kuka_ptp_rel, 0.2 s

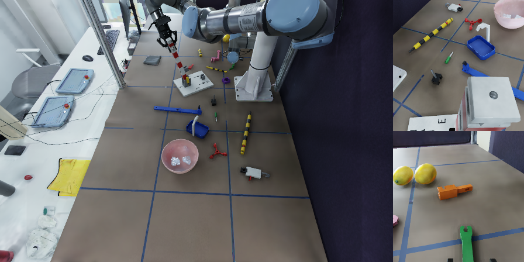R joints 3 -59 105 -149 101 184, 109 -317 50, -19 -81 -55, -97 22 0, 45. L joints -45 -190 -27 -45 -117 -151, 560 2 320, -41 47 -78, 86 50 -15, 34. Camera 360 1117 1016, 3 -58 -82, -100 -4 -2

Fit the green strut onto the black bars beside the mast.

R: PTP_REL {A1 -0.14, A2 -1.07, A3 0.10, A4 0.96, A5 0.02, A6 0.12}
R: GRIP(44.9)
L: GRIP(34.6)
